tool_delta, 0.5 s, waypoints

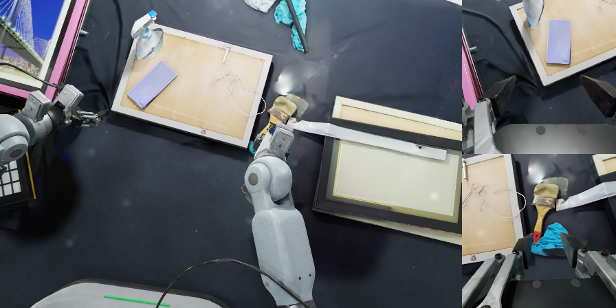R 115 1108 190, 12 89 44, 92 7 -40, 42. L -367 1072 289, 38 79 49, 78 1 -62, 89. Camera 1246, 0 99 13, 100 0 0

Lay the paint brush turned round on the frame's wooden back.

R505487536489487514499 L478487442502508496501
